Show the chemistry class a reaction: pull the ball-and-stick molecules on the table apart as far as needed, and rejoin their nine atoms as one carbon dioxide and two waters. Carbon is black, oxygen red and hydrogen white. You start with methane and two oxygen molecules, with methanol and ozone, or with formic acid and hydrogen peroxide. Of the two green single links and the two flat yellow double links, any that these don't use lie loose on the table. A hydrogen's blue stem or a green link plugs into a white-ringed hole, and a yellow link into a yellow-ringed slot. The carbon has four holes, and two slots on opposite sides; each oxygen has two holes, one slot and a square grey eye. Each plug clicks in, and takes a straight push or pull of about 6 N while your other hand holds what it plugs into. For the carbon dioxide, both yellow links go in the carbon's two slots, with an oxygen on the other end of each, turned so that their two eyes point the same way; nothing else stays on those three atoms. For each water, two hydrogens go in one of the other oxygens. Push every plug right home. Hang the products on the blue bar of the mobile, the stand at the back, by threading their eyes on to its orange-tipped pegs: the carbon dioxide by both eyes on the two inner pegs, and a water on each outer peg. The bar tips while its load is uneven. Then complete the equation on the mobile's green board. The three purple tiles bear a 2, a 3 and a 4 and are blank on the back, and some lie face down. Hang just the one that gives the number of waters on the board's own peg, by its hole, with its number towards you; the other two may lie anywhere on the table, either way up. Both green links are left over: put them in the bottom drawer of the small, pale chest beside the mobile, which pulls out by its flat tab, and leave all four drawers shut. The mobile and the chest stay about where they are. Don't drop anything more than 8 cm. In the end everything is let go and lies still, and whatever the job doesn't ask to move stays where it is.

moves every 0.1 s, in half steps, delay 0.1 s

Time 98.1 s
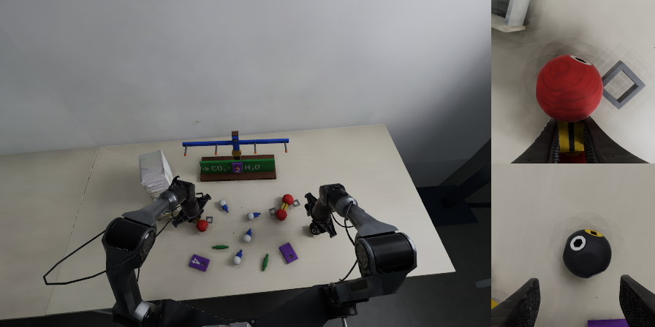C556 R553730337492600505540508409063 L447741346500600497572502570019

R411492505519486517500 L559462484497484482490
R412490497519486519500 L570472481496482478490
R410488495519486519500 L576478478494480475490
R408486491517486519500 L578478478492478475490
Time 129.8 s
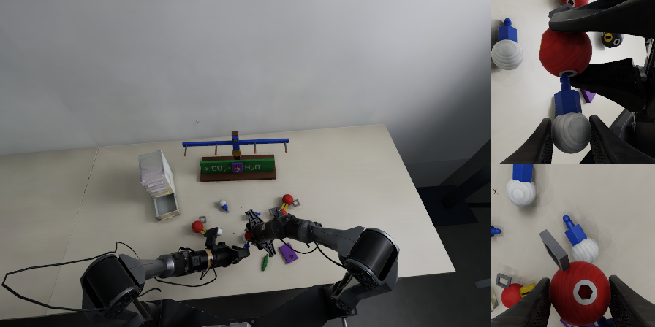C556 R496730325452586519545543422045 L495727309576559528564424489029

L502496506
L502496506
L502496506
L502496506
L502496506
L502496504
L502496504
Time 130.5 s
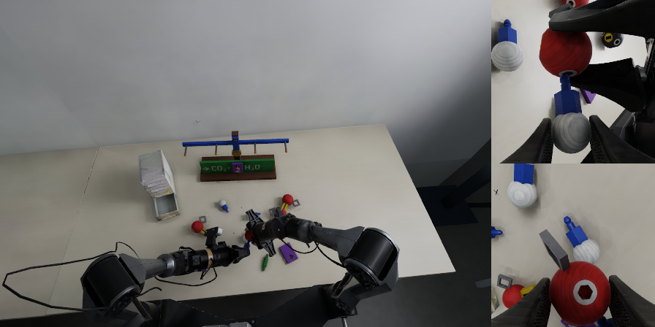C556 R496730325452586520545543421045 L495727309576559528564424488029

L502496502
L502498502
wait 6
L498500498
L496500494
L496498494
L496496494502502498490
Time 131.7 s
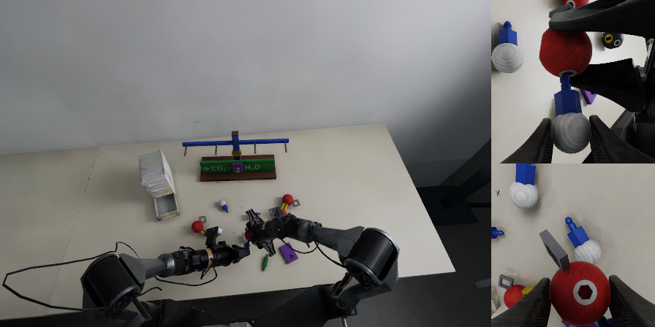C556 R496730325452586520544543422045 L495727309576559528564424488029

L496496496
L498496496
L498496496
L498496496
